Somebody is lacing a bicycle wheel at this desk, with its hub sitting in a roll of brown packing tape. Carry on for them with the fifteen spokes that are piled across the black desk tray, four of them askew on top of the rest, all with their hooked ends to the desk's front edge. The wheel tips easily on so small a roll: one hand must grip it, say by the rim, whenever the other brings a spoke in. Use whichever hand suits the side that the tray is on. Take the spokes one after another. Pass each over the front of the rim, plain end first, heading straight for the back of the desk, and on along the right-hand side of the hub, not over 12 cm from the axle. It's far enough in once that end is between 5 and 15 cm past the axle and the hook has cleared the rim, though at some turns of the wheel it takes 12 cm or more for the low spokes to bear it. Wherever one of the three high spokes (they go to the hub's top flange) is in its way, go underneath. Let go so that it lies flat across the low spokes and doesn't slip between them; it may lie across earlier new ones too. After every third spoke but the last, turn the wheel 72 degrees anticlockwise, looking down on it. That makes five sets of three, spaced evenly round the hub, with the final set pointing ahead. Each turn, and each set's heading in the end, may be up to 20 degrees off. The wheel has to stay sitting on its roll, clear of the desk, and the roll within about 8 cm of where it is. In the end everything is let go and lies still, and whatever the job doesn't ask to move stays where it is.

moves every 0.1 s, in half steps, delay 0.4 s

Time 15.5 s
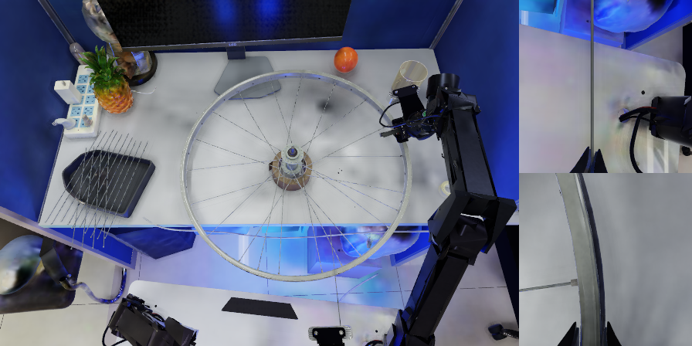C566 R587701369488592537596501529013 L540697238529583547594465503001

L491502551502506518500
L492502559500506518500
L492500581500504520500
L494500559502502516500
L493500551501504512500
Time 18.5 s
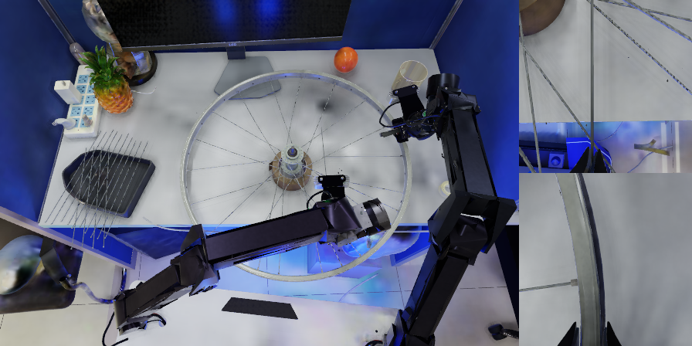C566 R587701369488592537596501529013 L539702311507590544600492501001

L497498510
L497496506
L497496506
L497496506
L497496506
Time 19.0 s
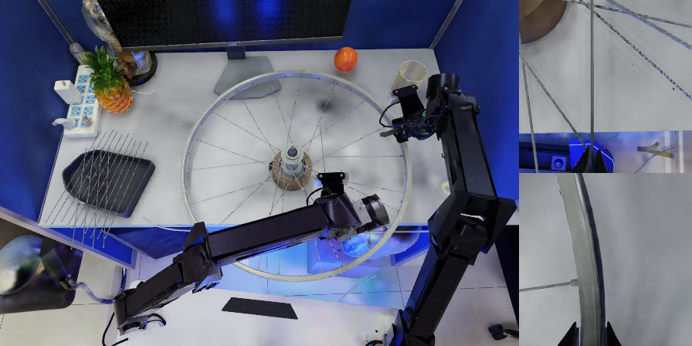C566 R587701369488592537596501529013 L539704313505590544600494501001

L497496506
L498496504
hold
hold
hold
hold
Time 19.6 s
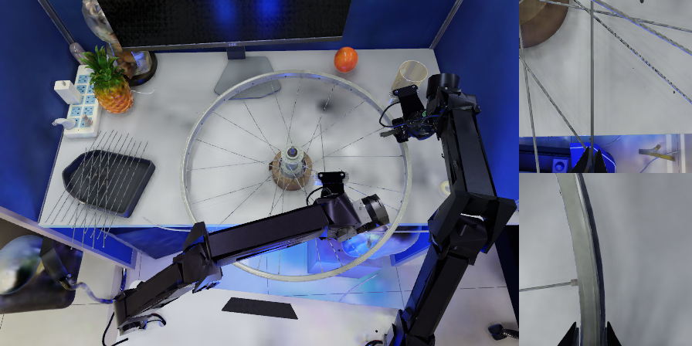C566 R587701369488592537596501529013 L538704314505589545600495500001

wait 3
L500500500500500502514
L500500500500500502510
L498504498500500502506
L500506496
hold
hold
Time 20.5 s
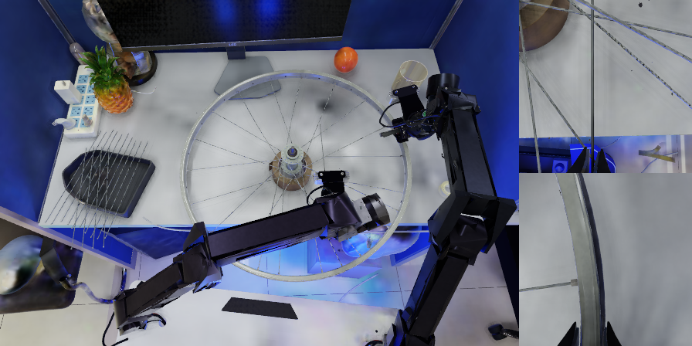C566 R587701369488592537596501529013 L539703314505589546600494500007

L493468489499500494500
L484436478499500488500
L462436478501502488500
L442458480499504490500
L432480485499504494500
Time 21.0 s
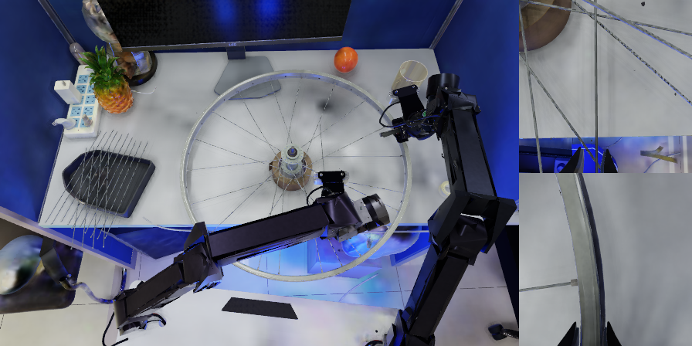C566 R587701369488592537596501529013 L538703314504589546600496500011

L459484494
L459486496502504496500
L443496494
L429494495500504500500
L453492497
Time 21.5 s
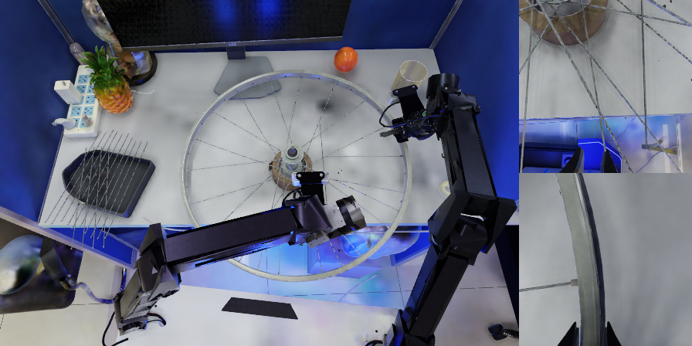C566 R587701369488592537596501529013 L526694310509588546600491499011

L453494495500506498500
L441498492500506498500
L431496495500506500500
L455496497
L453498495
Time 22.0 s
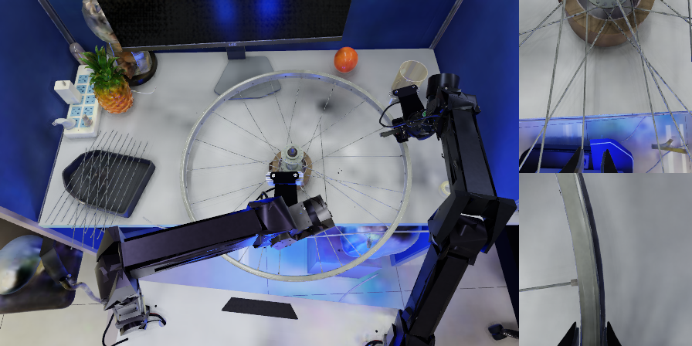C566 R587701369488592537596501529013 L512693309509588547600492497011

L441498492500506498500
L429496493
L453498495
L453500495500506500500
L441500494500506500500
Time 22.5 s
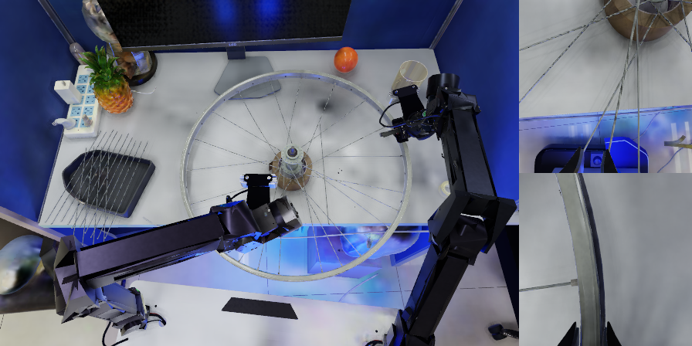C566 R587701369488592537596501529013 L497692307509588547600493494011

L429498493500506502500
L451500495
L451502493498506500500
L439504492498506500500
L429502491498506502500
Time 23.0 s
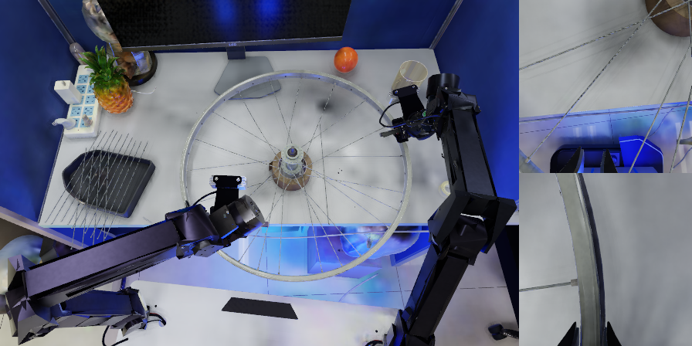C566 R587701369488592537596501529013 L481691307510587548599494491011

L451504493498506502500
L451504491498508502500
L441506490498508500500
L429504491498508502500
L451506493498508502500
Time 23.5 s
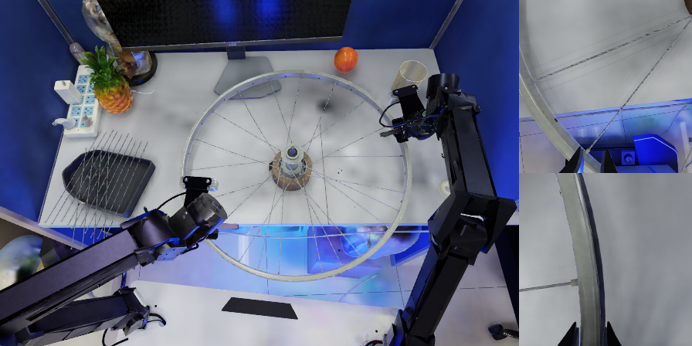C566 R587701369488592537596501529013 L466691306510587548599495489011

L453508491498508502500
L443510490498508500500
L431508491498508502500
L455508493498510502500
L457510490498512500500
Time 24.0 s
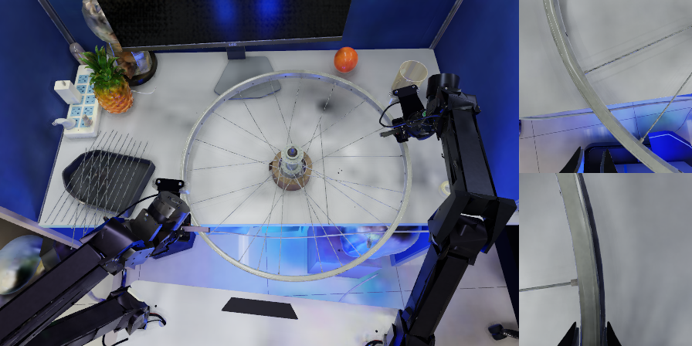C566 R587701369488592537596501529013 L450691305510587548599496487011

L445512492500510498500
L435512491500510500500
L461510494500512500500
L463512494500514500500
L449516493500512498500
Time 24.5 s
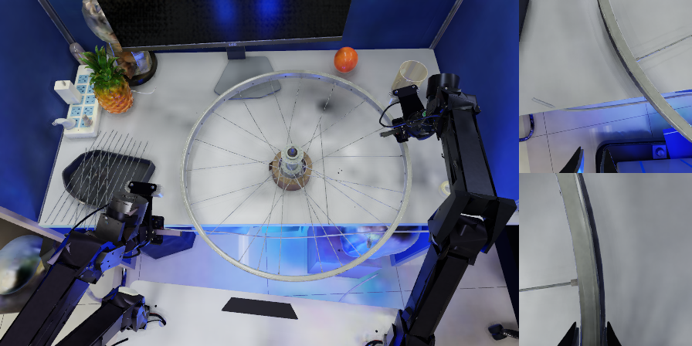C566 R587701369488592537596501529013 L433693303509587548599498486011

L439518492502514500500
L464512498502516498500
L466516500504516498500
L456522499504512498500
L449524497506512497500
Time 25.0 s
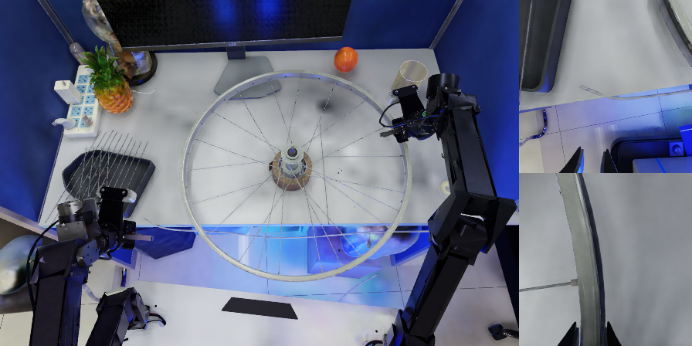C566 R587701369488592537596501529013 L420696301508587548599499485011

L462516504508512499500
L472516505508512499500
L479516506508510497500
L484516506506508497500
L489512507508506497500
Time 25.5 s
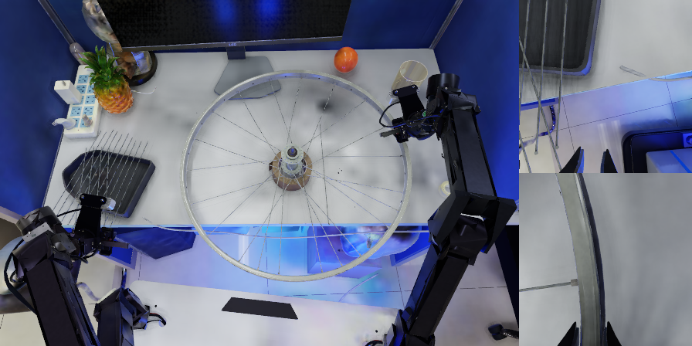C566 R587701369488592537596501529013 L407701299510588546598499481011

L491510507508504497500
L493508509508504497500
L495506509506504497500
L495506507506504495500
L495506507506504495500
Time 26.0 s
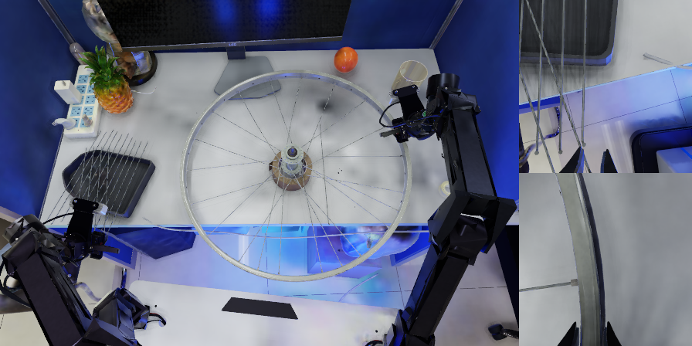C566 R587701369488592537596501529013 L401706298511588546598500478011

L499504508508504497500
L503500510508504497500
L507496509508502495500
L507496509506502495500
L507496507506502495500
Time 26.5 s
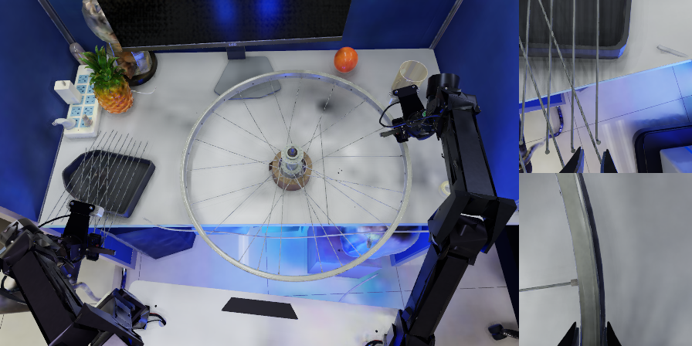C566 R587701369488592537596501529013 L397708298511588546597500477011

L507496507506502495500
L505496506
L502498504
hold
hold
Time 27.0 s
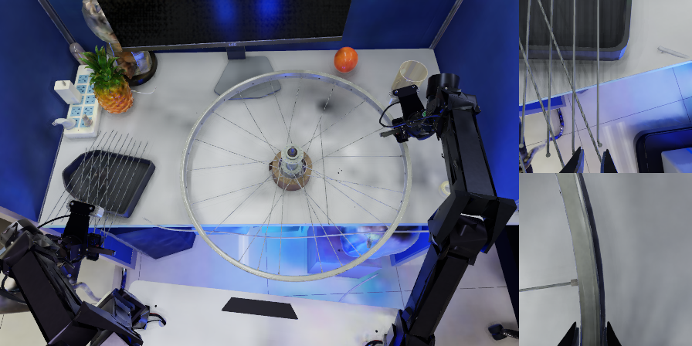C566 R587701369488592537596501529013 L398708298512587547597500476011

hold
L504508520
L507516533
L505518534
L500514518
L499514512
